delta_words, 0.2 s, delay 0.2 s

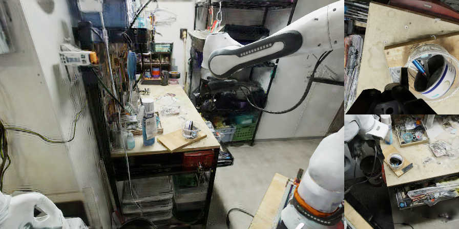R 163 340 746, -2 99 14, -93 3 -37, 60. Camera 560, 0 44 90, 100 -1 0

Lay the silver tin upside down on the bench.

R left 41 down 24 away 45 tipnear 5 cw 22 tipleft 1 close 1
